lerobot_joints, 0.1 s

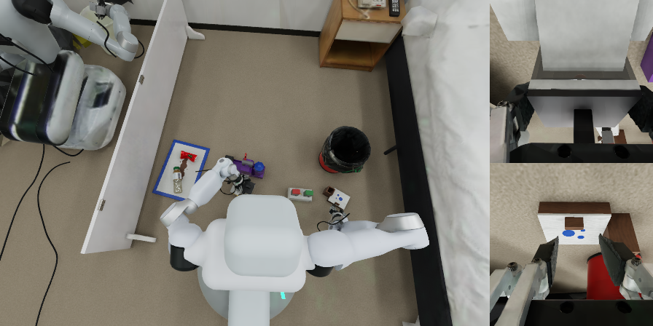R joints -1 17 -111 97 -61 -42 -23, 248 -528 91, 53 -31 -79, 51 86 0, 43. L joints 38 -67 14 -79 -149 -6 -74, 343 22 85, -17 -42 -89, 93 -36 -1, 76. Camera 29 30 1491, 32 1 -95, 5 -100 0
{"right_j1.pos": -1.3, "right_j2.pos": 16.8, "right_j3.pos": -110.5, "right_j4.pos": 96.7, "right_j5.pos": -61.3, "right_j6.pos": -42.2, "right_j7.pos": -22.6, "right_grip.pos": 42, "left_j1.pos": 38.4, "left_j2.pos": -67.1, "left_j3.pos": 13.8, "left_j4.pos": -79.2, "left_j5.pos": -148.5, "left_j6.pos": -5.5, "left_j7.pos": -74.4, "left_grip.pos": 75}

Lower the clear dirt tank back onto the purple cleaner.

{"right_j1.pos": -1.3, "right_j2.pos": 16.8, "right_j3.pos": -110.5, "right_j4.pos": 96.7, "right_j5.pos": -61.3, "right_j6.pos": -42.2, "right_j7.pos": -22.6, "right_grip.pos": 44, "left_j1.pos": 39.4, "left_j2.pos": -62.8, "left_j3.pos": 11.2, "left_j4.pos": -80.9, "left_j5.pos": -151.0, "left_j6.pos": -3.3, "left_j7.pos": -74.7, "left_grip.pos": 34}
